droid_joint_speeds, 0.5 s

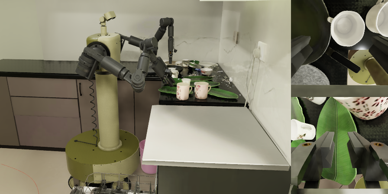R joints -27 73 53 -114 49 107 91, 480 -125 932, 53 35 -78, -30 -78 -55, 20. L joints -159 -74 126 -92 -62 133 -52, 463 381 957, 3 -1 -100, -2 -100 1, 78. Camera 480 -1775 1431, -10 93 -34, 99 11 0

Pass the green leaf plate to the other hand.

[0.17, 0.02, -0.07, 0.32, 0.21, 0.13, -0.12, 0.69, 0.00, 0.00, 0.00, 0.00, 0.00, 0.00, 0.00, 0.00]
